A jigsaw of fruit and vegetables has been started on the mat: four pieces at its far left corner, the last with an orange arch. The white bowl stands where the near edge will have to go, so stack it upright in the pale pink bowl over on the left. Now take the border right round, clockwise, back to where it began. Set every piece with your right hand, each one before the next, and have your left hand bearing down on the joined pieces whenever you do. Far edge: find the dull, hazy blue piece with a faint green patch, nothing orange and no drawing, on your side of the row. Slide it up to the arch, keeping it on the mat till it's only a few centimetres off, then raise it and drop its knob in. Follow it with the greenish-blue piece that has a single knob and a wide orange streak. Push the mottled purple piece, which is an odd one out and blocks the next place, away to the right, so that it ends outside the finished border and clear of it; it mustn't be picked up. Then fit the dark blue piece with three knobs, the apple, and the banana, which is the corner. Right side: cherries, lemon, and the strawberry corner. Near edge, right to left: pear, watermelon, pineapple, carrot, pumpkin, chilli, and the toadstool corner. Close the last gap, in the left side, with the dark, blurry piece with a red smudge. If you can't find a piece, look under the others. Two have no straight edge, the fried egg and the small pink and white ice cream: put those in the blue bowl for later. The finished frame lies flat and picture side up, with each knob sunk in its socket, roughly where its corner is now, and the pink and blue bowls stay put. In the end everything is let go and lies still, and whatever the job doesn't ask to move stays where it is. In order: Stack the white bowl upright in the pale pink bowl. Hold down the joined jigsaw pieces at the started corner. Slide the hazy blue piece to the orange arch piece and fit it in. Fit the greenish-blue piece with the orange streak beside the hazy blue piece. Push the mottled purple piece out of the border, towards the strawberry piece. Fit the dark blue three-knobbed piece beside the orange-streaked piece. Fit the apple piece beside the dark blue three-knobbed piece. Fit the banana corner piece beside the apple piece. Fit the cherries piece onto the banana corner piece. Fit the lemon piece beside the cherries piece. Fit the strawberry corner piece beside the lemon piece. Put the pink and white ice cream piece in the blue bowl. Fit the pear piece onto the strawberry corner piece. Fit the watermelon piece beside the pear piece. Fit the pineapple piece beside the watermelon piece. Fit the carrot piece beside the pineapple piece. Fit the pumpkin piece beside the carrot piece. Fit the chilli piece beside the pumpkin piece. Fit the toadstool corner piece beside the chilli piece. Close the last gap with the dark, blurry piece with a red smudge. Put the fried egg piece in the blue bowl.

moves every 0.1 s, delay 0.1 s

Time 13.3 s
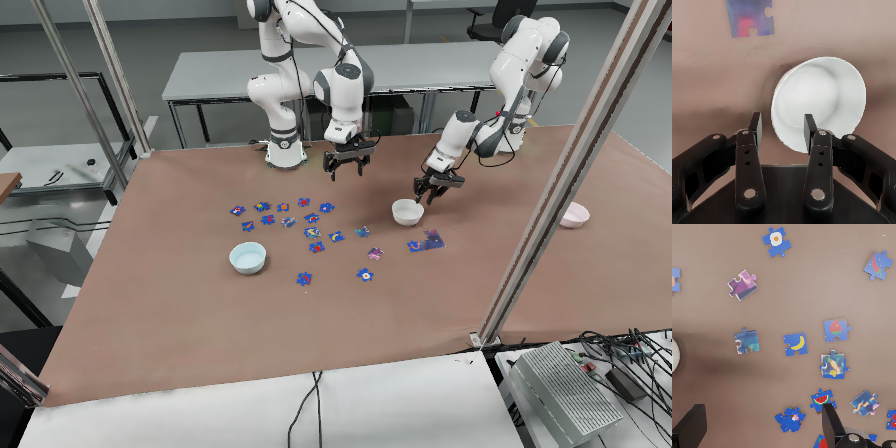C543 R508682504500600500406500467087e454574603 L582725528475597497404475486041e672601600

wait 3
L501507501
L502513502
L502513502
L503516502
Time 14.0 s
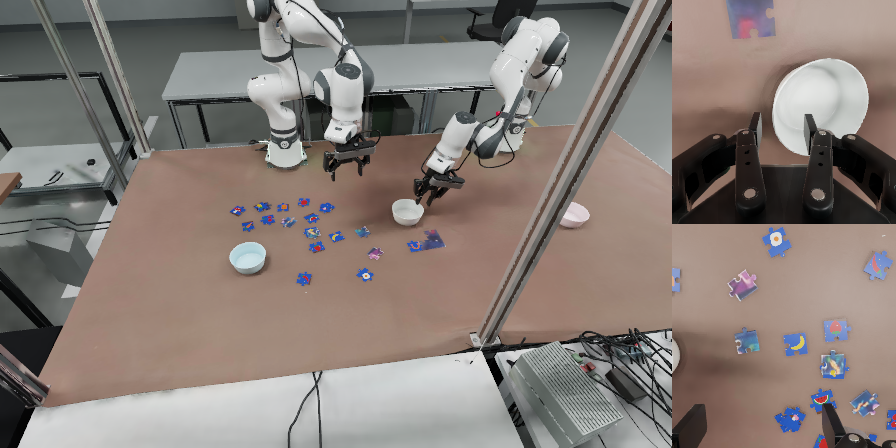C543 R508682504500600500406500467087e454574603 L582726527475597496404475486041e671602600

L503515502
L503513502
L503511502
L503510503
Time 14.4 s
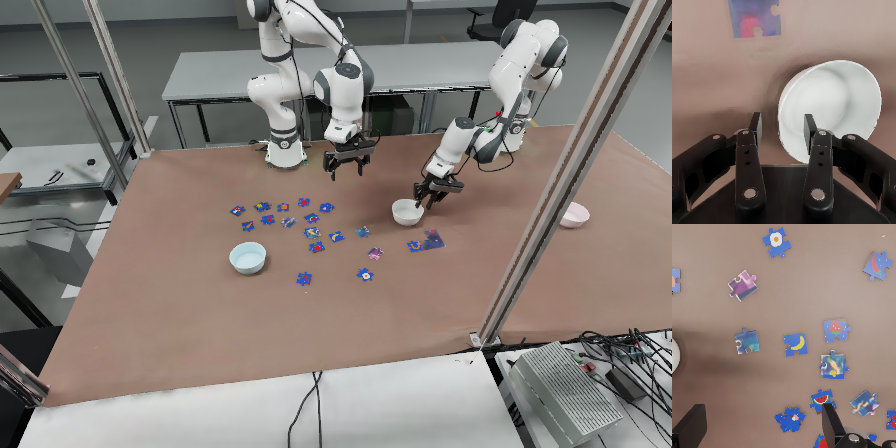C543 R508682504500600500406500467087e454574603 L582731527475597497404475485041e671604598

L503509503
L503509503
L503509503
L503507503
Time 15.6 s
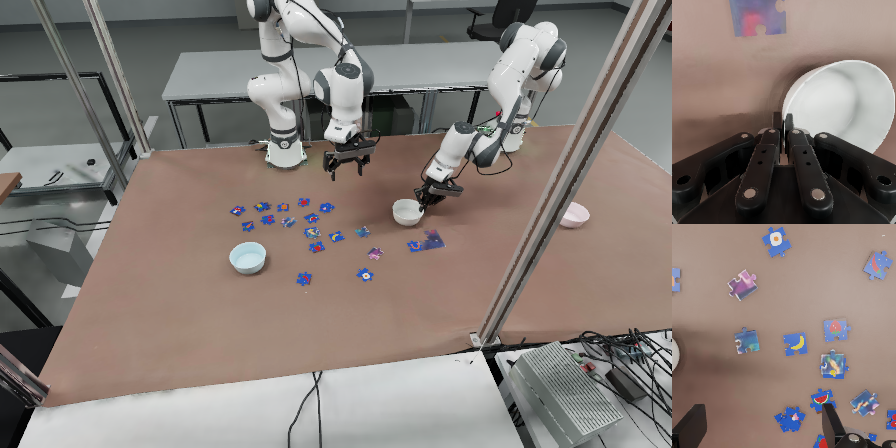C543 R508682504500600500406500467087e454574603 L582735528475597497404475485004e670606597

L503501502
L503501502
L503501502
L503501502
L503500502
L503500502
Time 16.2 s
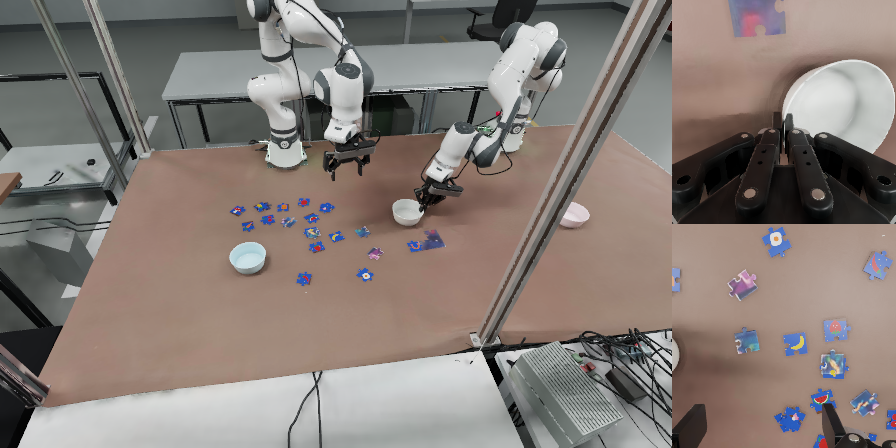C543 R508682504500600500406500467087e454574603 L582735528475597496404474486004e670606597

L503500502
L503500502
L502500502
L502500502
L502500502
L502500502
L502500502
L502500502
L501500502
hold
L504487501
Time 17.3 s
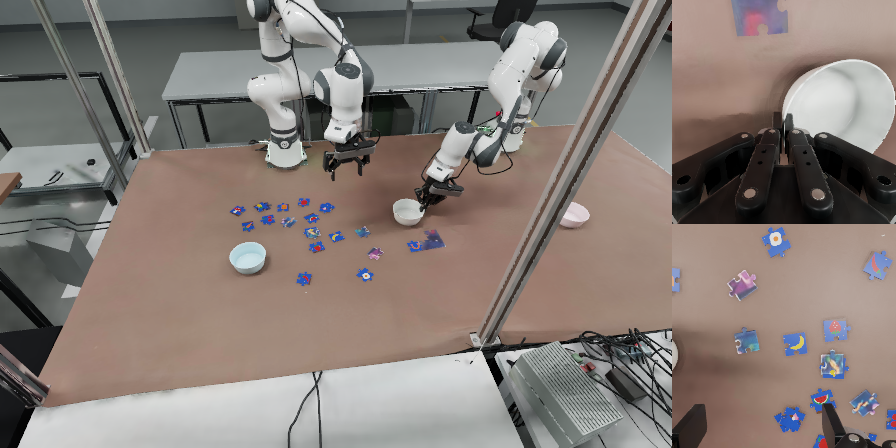C543 R508682504500600500406500467087e453574603 L583735528475597496404475486004e671605597

L508473501
L521467500
L530464498
L537465498
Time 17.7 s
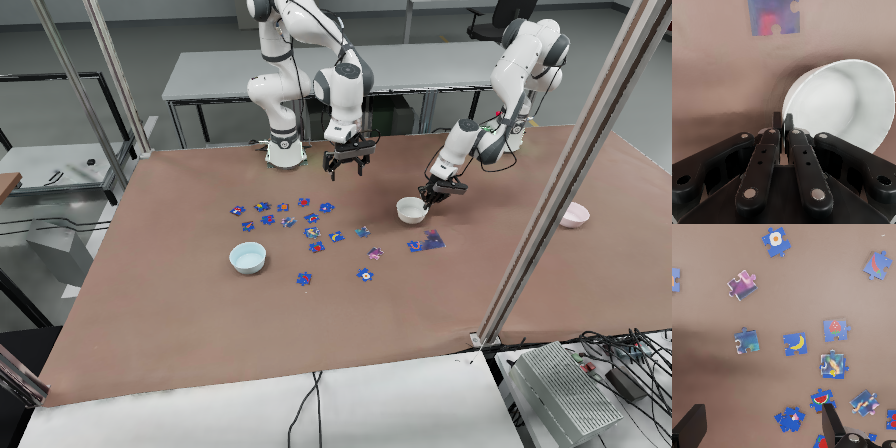C543 R508682504500600500406500467087e453574603 L588731528476597498404476486004e673602599

L527472500
L527475501
L526476501
L530475500499500503496
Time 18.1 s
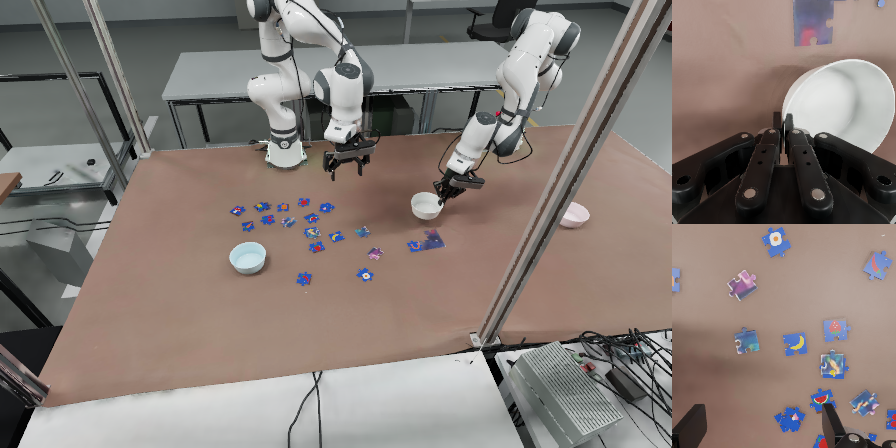C543 R508682504500600500406500467087e453574603 L601726528477597498404477485004e680595603

L523476499498500503496
L525477498498500502496
L527478498498501502496
L531478497498501502496
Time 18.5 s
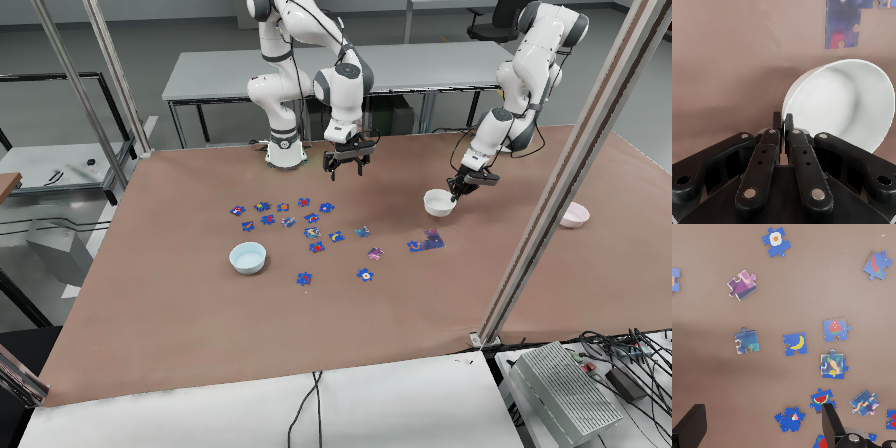C543 R508682504500600500406500467087e453574603 L612723528477597498404477485004e686590606

L523480496498501502496
L526481496498500502496
L527483496498500502496
L532484496498501502496
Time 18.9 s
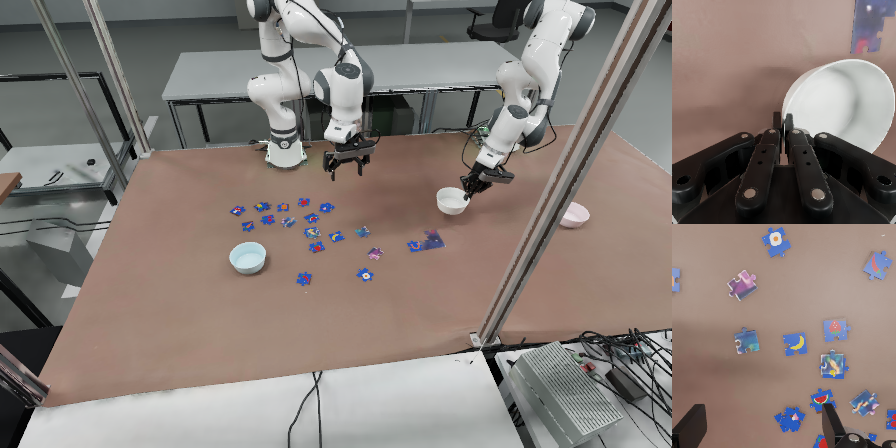C543 R508682504500600500406500467087e453574603 L624720528476597498404476485004e690587609

L524485495498501502496
L525485495497501502496
L527485495497501502496
L531486494497501502496
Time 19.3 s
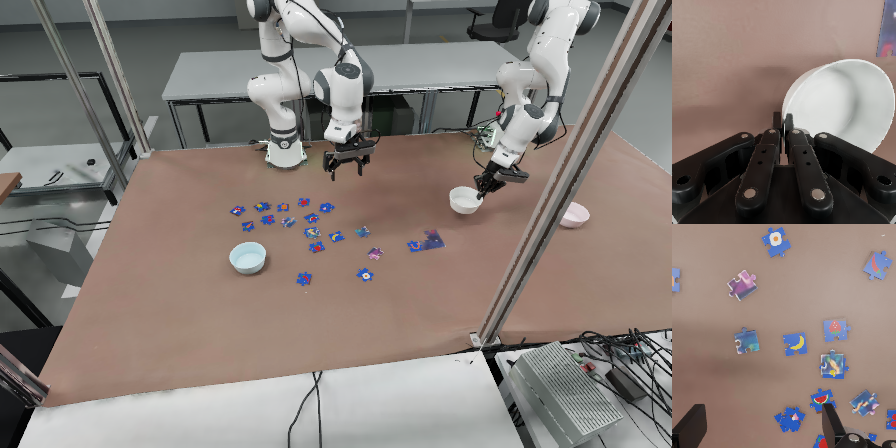C543 R508682504500600500406500467087e453574603 L636720529476597499404476485004e695584612

L524486493497501502496
L526486493497500501496
L527486492
L531486492
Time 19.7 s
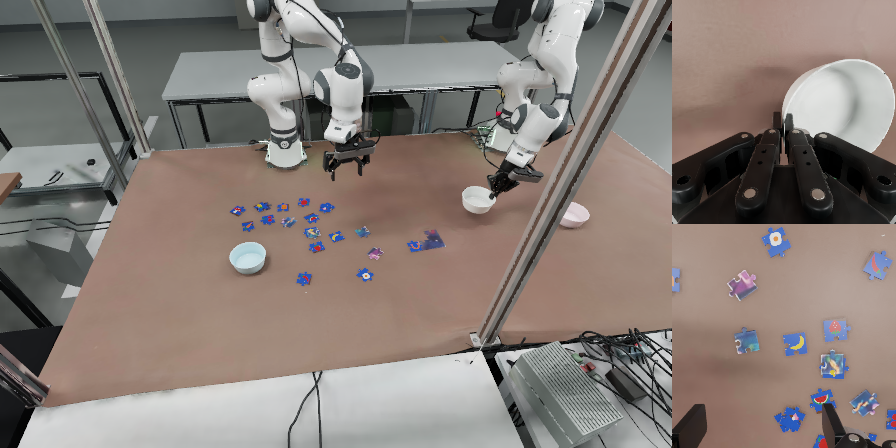C543 R508682504500600500406500467087e453574603 L648720529476597498404476484004e698582615

L524486492
L527486491
L529486491
L535487490
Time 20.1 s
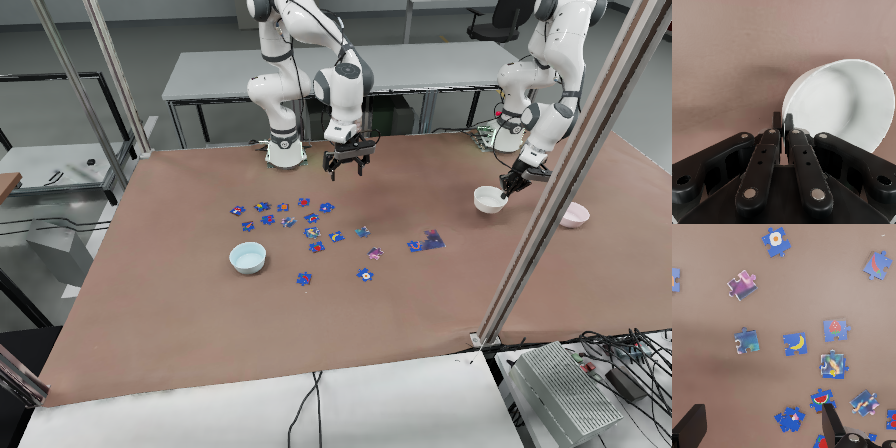C543 R508682504500600500406500467087e453574603 L659720529475597498404475484004e701581617

L528487490
L529487490
L531487490
L535487489
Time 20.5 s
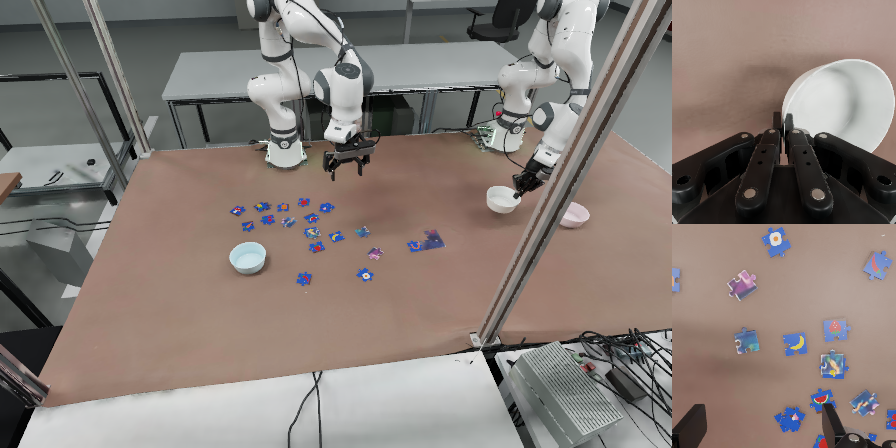C543 R508682504500600500406500467087e453574603 L671720529475597498404475484004e704580619

L528487489
L530487489
L531487488
L536487488
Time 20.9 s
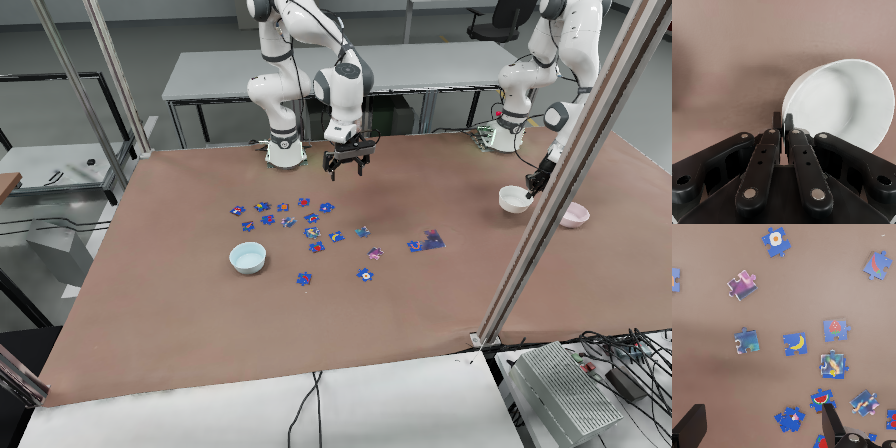C543 R508682504500600500406500467087e453574603 L682720530475597498404475484004e706579621

L529487488
L531487488
L532487487
L537488487
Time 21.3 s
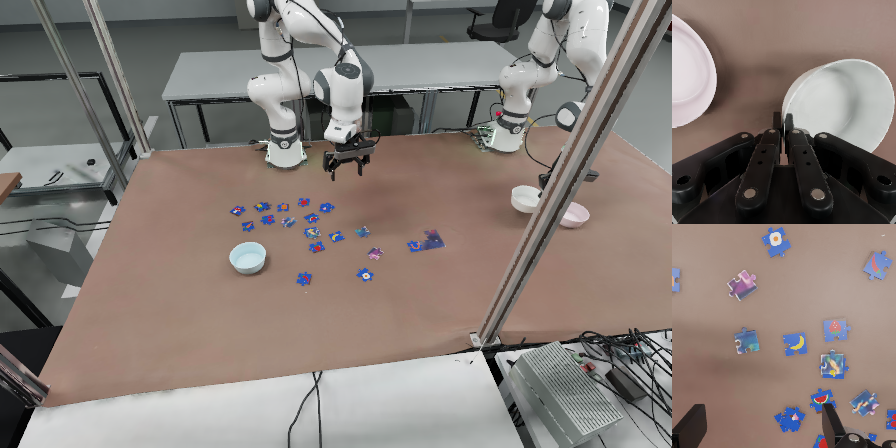C543 R508682504500600500406500467087e453574603 L694720530475597498404475484004e709579621

L530488486
L531487485
L533487483
L538487481498502501496
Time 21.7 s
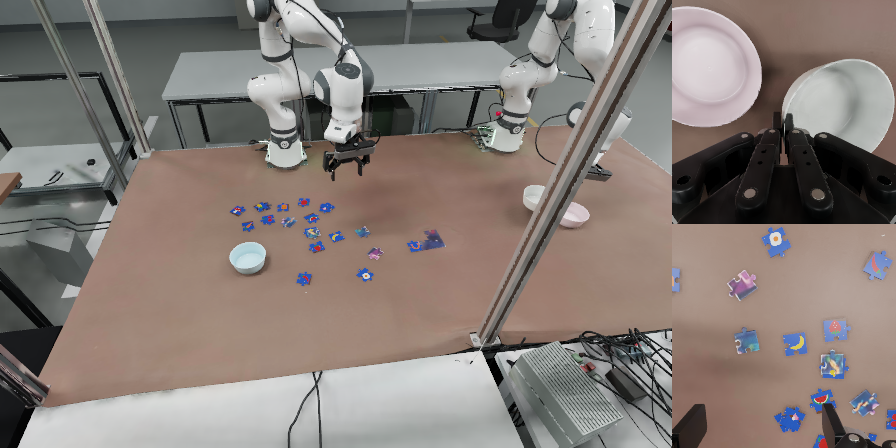C543 R508682504500600500406500467087e453574603 L706720531475597498404475484004e711579622

L531487480498502501496
L534489479
L536492479
L539495479
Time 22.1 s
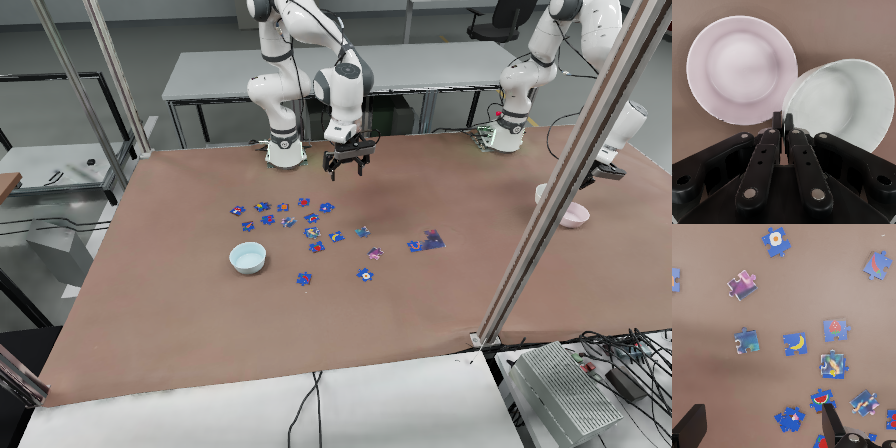C543 R508682504500600500406500467087e453574603 L717718531474597498405474484004e714579622

L533496478
L530499477
L526501477
L524502477
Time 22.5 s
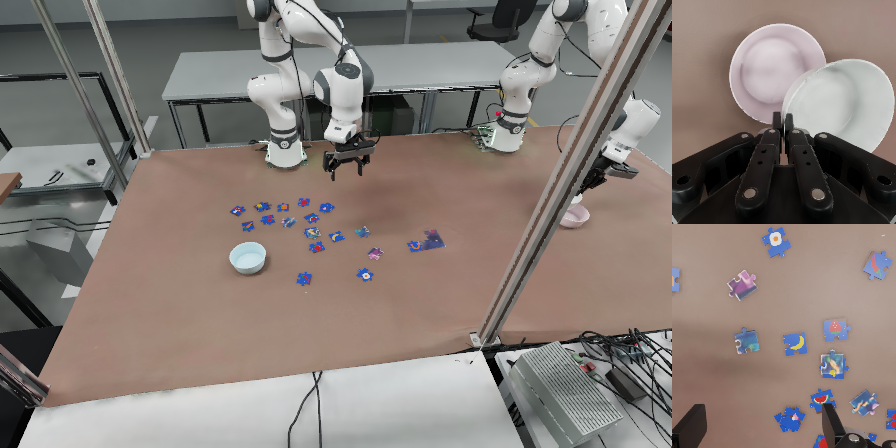C543 R508682504500600500406500467087e453574603 L727718532474596497405473484004e716579622

L522502478
L520501478
L515499478
L513499479
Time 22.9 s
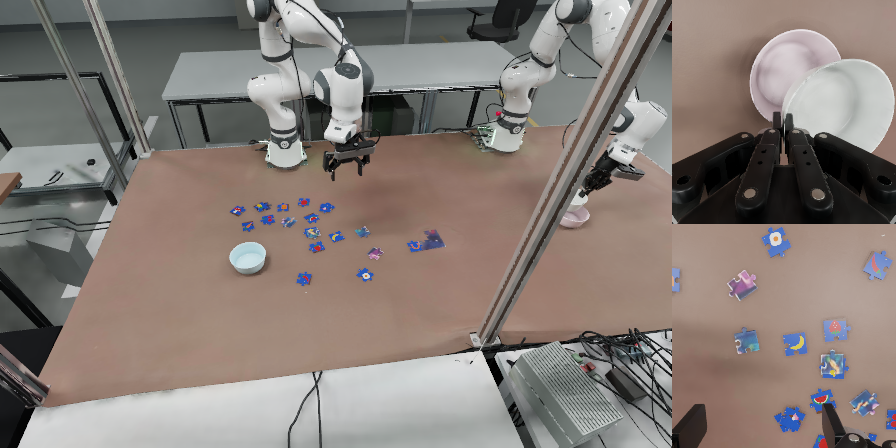C543 R508682504500600500406500467087e453574603 L732719531473596497405473484004e718580621

L513498479
L515499480499502498496
L516499480
L516499480499502498496
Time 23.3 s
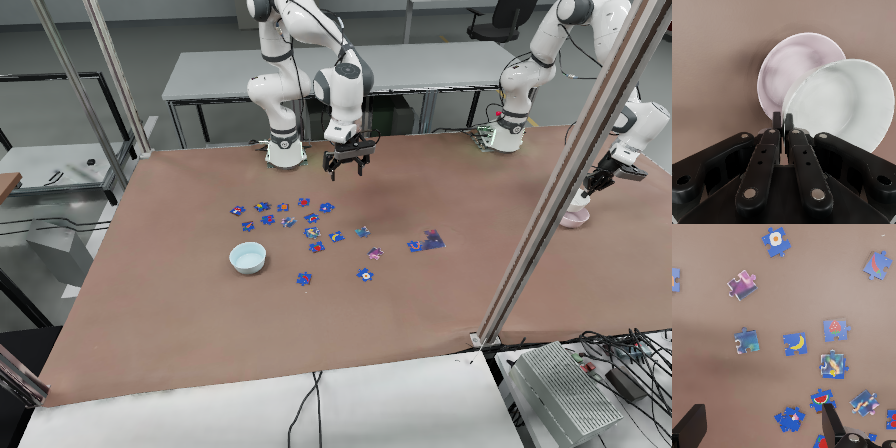C543 R508682504500600500406500467087e453574603 L734720531473596497405473484004e719581620

L513499480499503498496
L511499480499503498496
L509498480499503498496
L508498480499503498496
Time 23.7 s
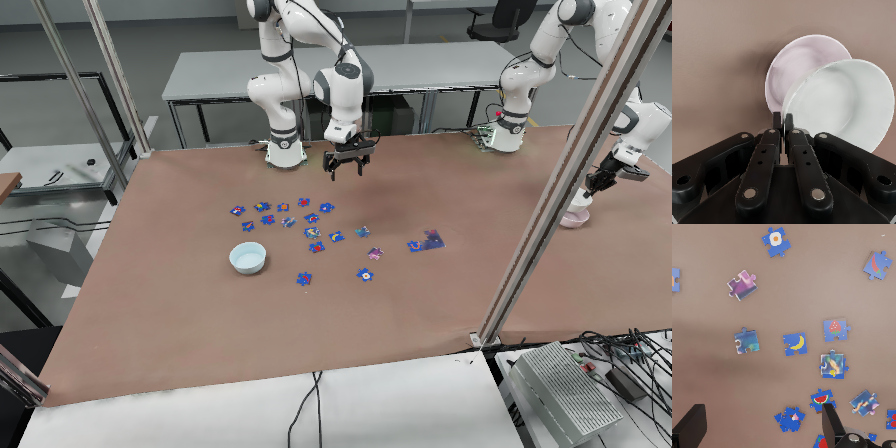C543 R508682504500600500406500467087e453574603 L736720531473596497405473483004e720581620

L508498481499502498497
L508498481
L506498482
L505497485
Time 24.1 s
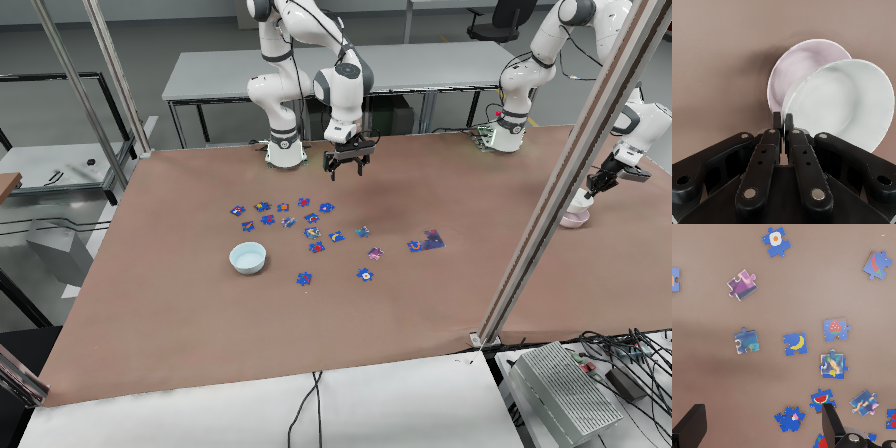C543 R508682504500600500406500467087e453574603 L737720529474596497405474485004e720582619

L502497490
L500498495
L499498499
L498498501
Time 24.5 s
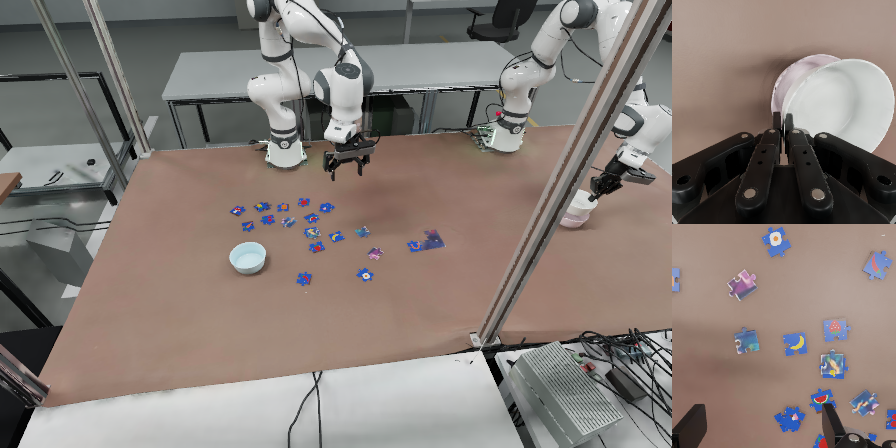C543 R508682504500600500406500467087e453574603 L738720526474597496404474487004e721583617

L498498501
L498498501
L499498502
L500498502
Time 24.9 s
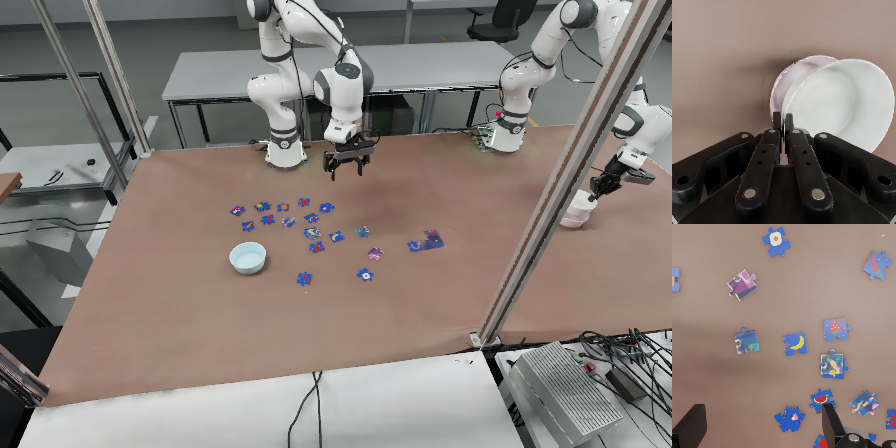C543 R508682504500600500406500467087e453574603 L738720526474597496404474486004e721583617

L500498502
L500498502
L500498502
L500498502
L500498502
L499499502
L499499502
L499500502
L499500503
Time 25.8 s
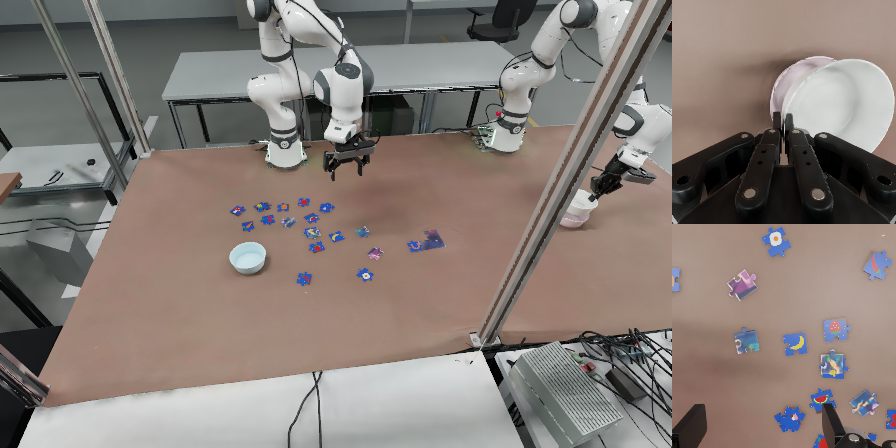C543 R508682504500600500406500467087e453574603 L738719525475597496404474485004e721583617

L499500502
L500500502
hold
hold
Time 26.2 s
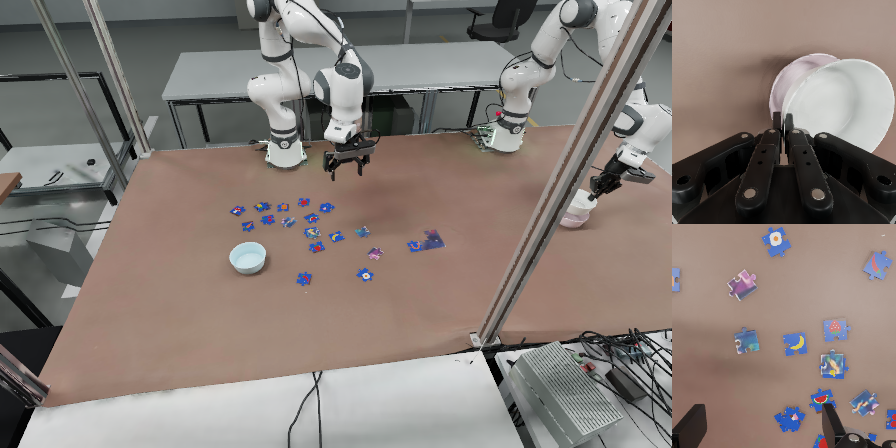C543 R508682504500600500406500467087e453574603 L738719526475597496404474485004e721583617

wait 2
L502506499
L504511499
L504516498
L504520497
L503519495
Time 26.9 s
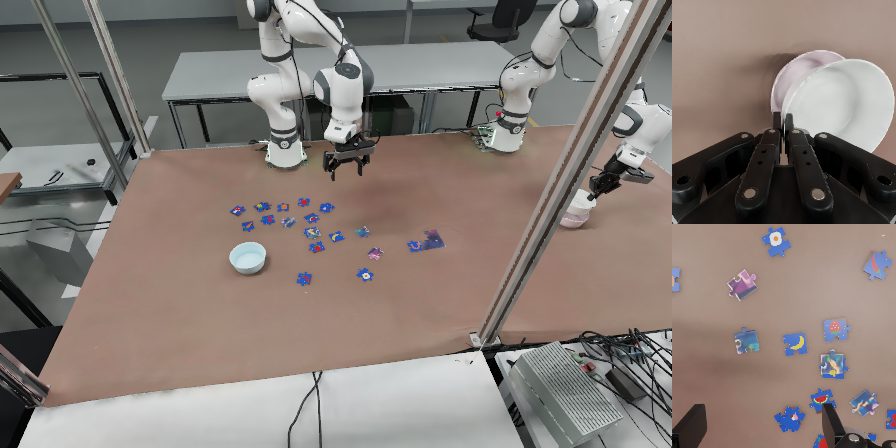C543 R508682504500600500406500467087e453574603 L738720527475597497405474485004e721583617

L503519494
L503519494
L502518494
L502518493
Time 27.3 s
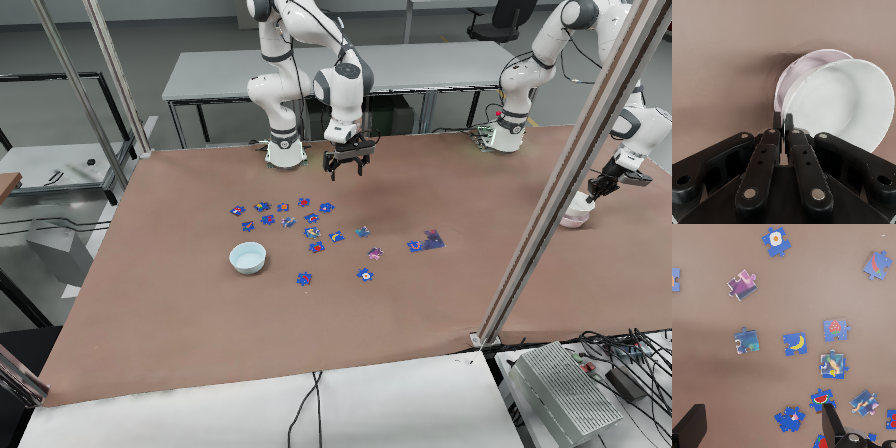C543 R508682504500600500406500467087e453574603 L738723528475597497405475484004e722584616

L502519493
L502519493
L501516493
L501513493
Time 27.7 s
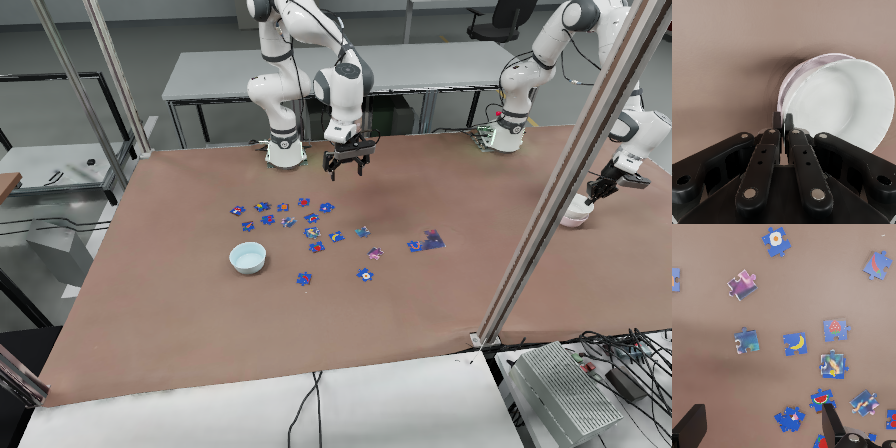C543 R508682504500600500406500467087e453574603 L738726528475597497405475484004e723585614

L501510493499502501527
L501509493499502501527
L501509492499502501526
L501508492499502501514
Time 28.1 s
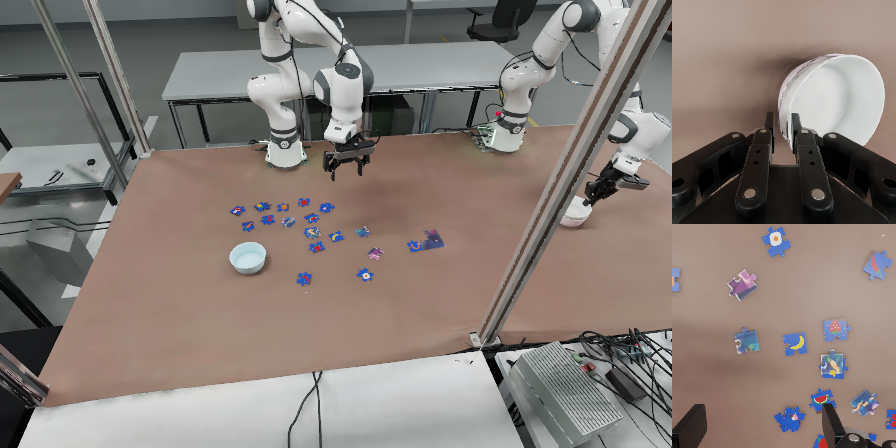C543 R508682504500600500406500467087e453574603 L738727528475597497405475484023e723585614

L501506492
L501504493
L500501495
L499499498
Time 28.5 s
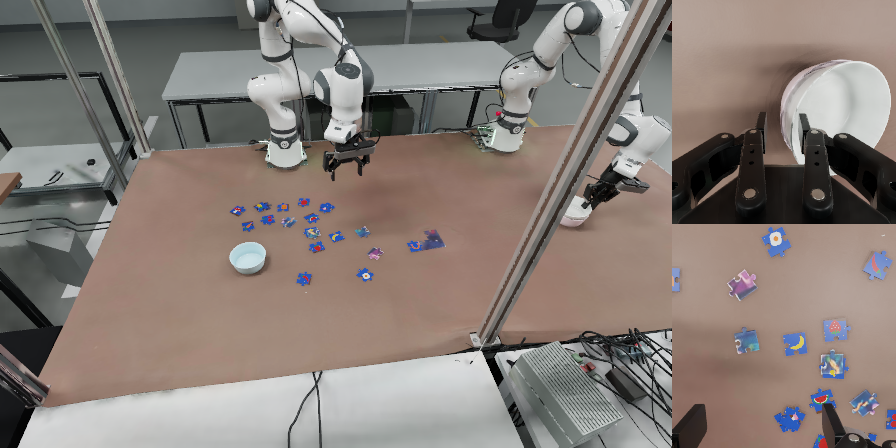C543 R508682504500600500406500467087e453574603 L739730526475597497404475486031e724587612

L499498500
L499498501
L499498502
L499498502
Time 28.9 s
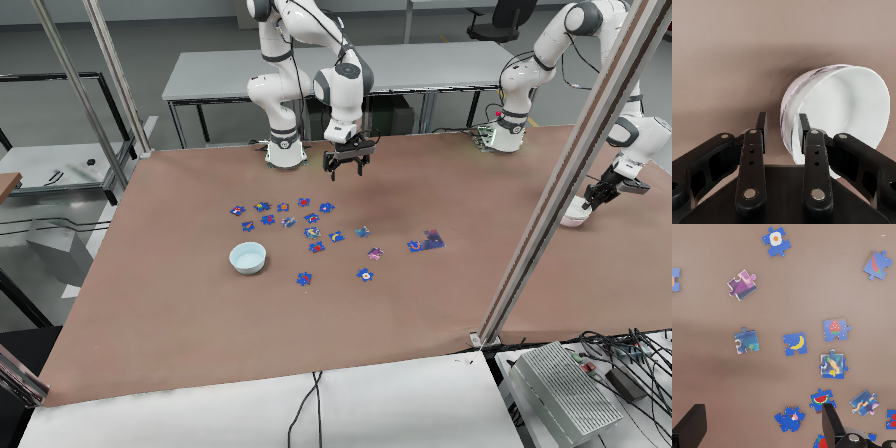C543 R508682504500600500406500467087e453574603 L739730525474597497404474486031e724587611

L499498502
L499498502
L499498502
L499498502
L499498502
L499498502
L499498502
L499498502
L499498502
L499498502
L500499502
L500500502
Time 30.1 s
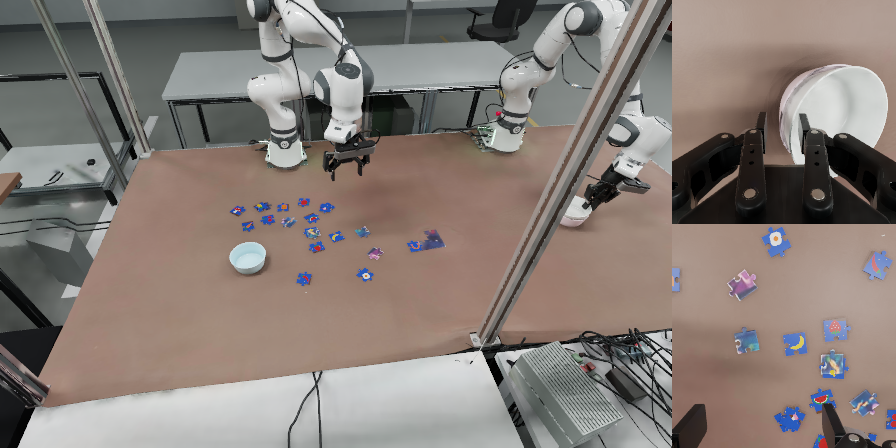C543 R508682504500600500406500467087e453574603 L739729525474597497405474486031e724587611

L500501502
L500501502
hold
hold
hold
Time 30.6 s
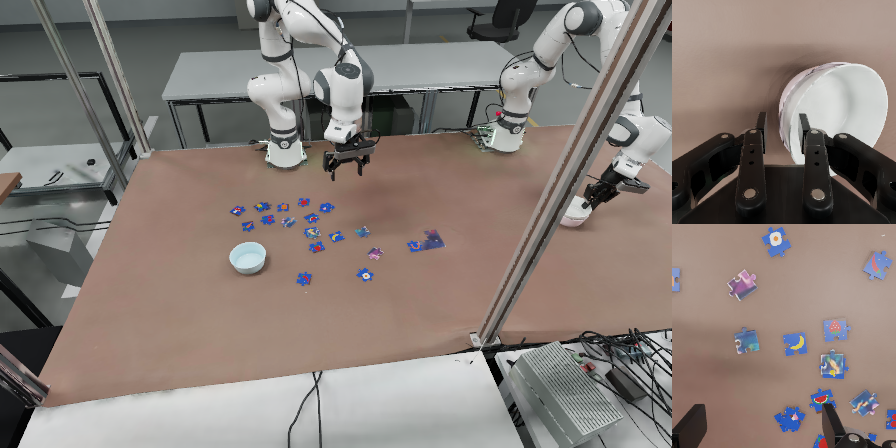C543 R508682504500600500406500467087e454574603 L739729526474597497405474486031e724587612

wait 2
R505515500500499500500 L503487500
R509529501500498500500 L505475500
R513543501500497500491 L497470499
R517553500499496500491 L488469498500500501500
R519558499499496500492 L480473496
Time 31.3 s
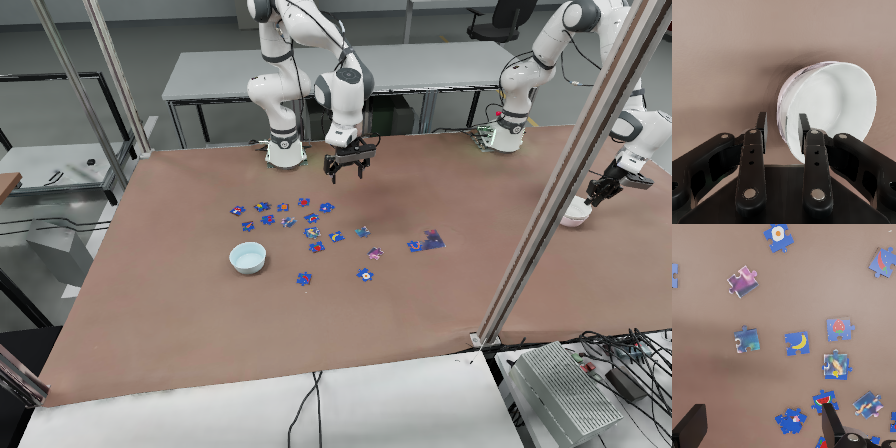C543 R509687505500600501406500466083e454574601 L739723526474596496405474486031e723585614

R516547498499496500500 L481483497
R515545497499496500494 L472491495501498502500
R515545496498496501494 L464497493501498503500
R516550497498496501495 L456500491501498503500
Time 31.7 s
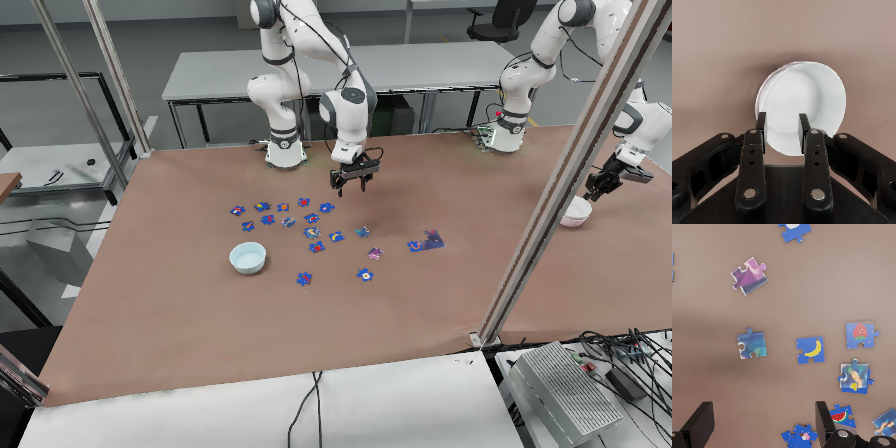C543 R513700506501600502407502463076e458577594 L733717524472596496405472488031e719582618

R513543497498496501500 L464501492501498502500
R514545498498496501495 L463500491
R514547497497496501494 L462500489500497502500
R516551498497496501494 L458500487500497502500
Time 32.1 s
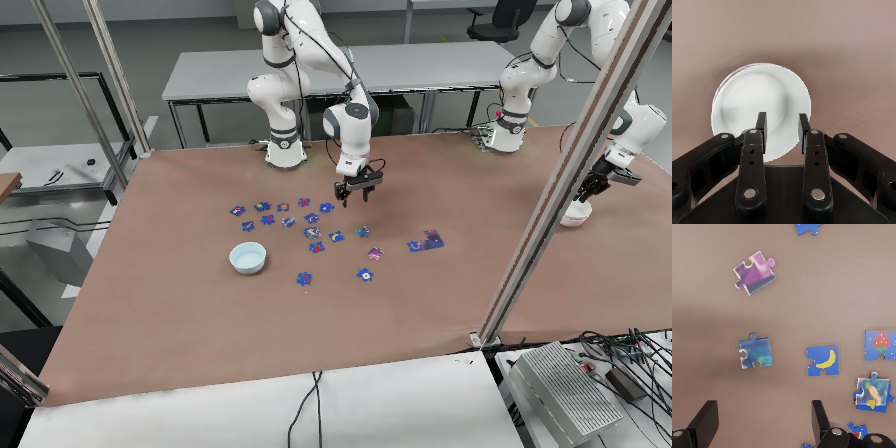C543 R516710506501600503408502461073e460580589 L722717523470595497405470488031e717582617

R514543499497496501500 L466500489500497501500
R514543499498497501495 L465501489500497501500
R515542498498497501495 L462503488500497502500
R516544497498497501500 L457504486500497503500
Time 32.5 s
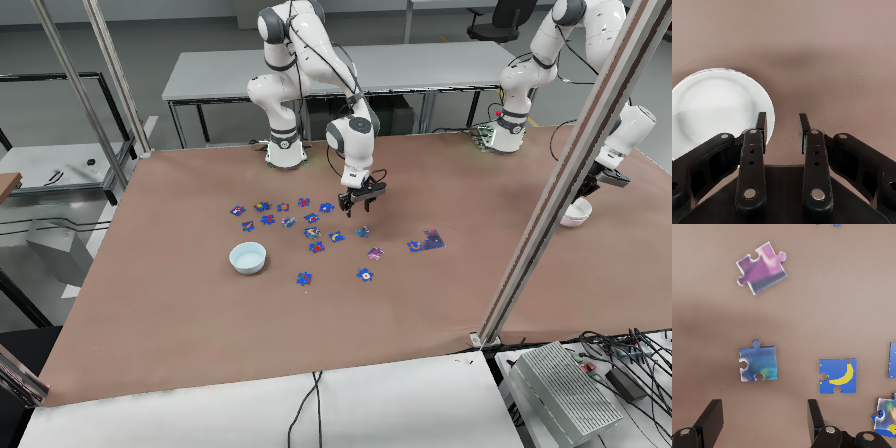C543 R519721506501600502410502457067e464584582 L711716520468595496406467488031e715582616

R515536496498498501500 L466505488500497502500
R514533495 L465507486500497502500
R514530494 L463510485500497502500
R513529494497499501500 L457512483500497503500
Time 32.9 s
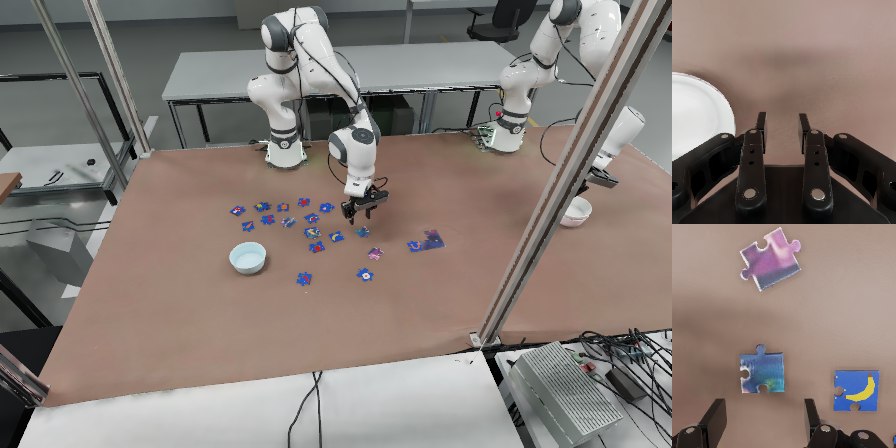C543 R522731508501600503411502455062e467588577 L698716518465593496407464488031e712582616

R512525494497499501500 L465511484500498502500
R510521494497500501500 L463512482500498503492
R509519494497500501500 L461512479500497503492
R508517494497501501500 L455512476500497504493
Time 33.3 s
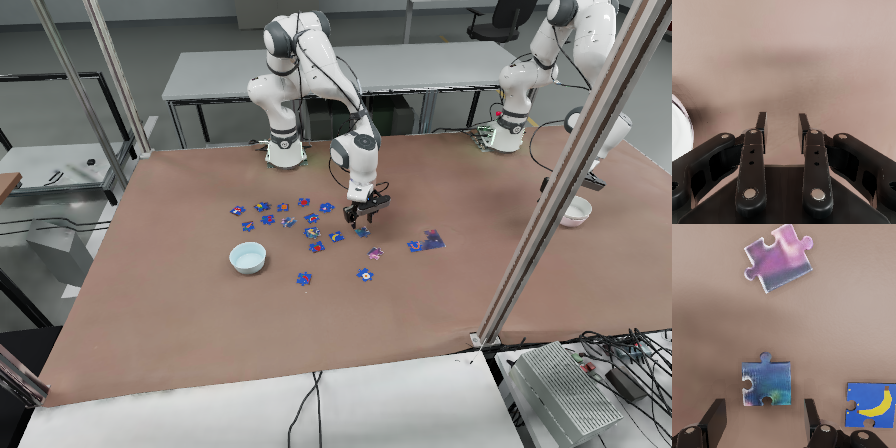C543 R523736508501600503412502453062e469591574 L687717517463593495408463489027e710583614

R507515494497501501500 L463511478500497503500
R507513495497501501500 L461511477500497504500
R506511495497501501500 L459512476500497504500
R506510495497501501500 L453512475500497505500
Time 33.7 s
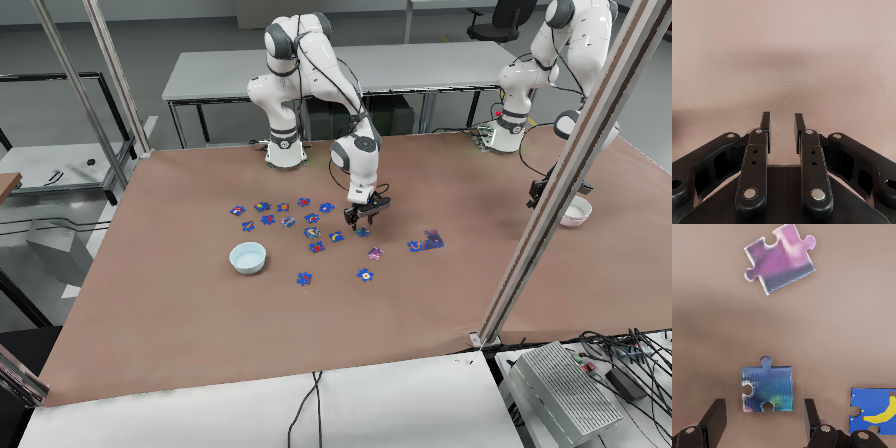C543 R524738507501600502412502453062e470592573 L676719514461592495409460489023e709585611

R506510495497501502500 L461511477501497504500
R506510495497501502500 L459511477501497504493
R506509497 L458511476501497504493
R504507498 L452511474500497505494
